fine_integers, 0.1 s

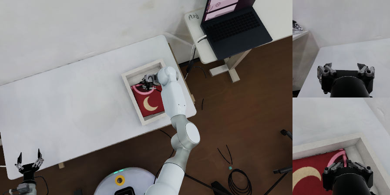R 627 -352 33, 29 47 -83, 95 -28 17, 12. L 441 333 134, 93 -5 -37, -11 -99 -12, 90. Camera 167 -247 1382, 26 -8 -96, -34 -94 -1
62741,-35166,3268,-22186,-17521,-7981,1216,44088,33341,13385,-25553,2414,-17411,8980

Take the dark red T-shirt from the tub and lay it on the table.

62757,-35214,8787,-21987,-17535,-8329,1002,43328,36049,14683,-25512,2446,-17340,8980
